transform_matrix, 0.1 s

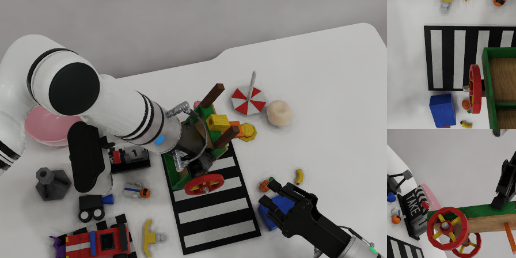R 285 -115 151, 83 56 -7, 32 -38 87, 33. L 356 -19 215, 1 -49 -87, 100 1 1, 4. Camera 111 68 804, 45 -11 -89, -25 -97 0
right matrix: -0.458 0.323 0.828 0.285 0.739 -0.379 0.556 -0.115 0.494 0.867 -0.066 0.151; gripper: 0.033
left matrix: -0.007 1.000 0.015 0.356 0.872 0.013 -0.489 -0.019 -0.489 0.010 -0.872 0.215; gripper: 0.004

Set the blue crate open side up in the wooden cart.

right matrix: -0.458 0.323 0.828 0.285 0.739 -0.380 0.556 -0.115 0.494 0.867 -0.065 0.151
left matrix: 0.119 0.991 -0.062 0.353 0.892 -0.135 -0.432 -0.013 -0.436 -0.004 -0.900 0.204; gripper: 0.000
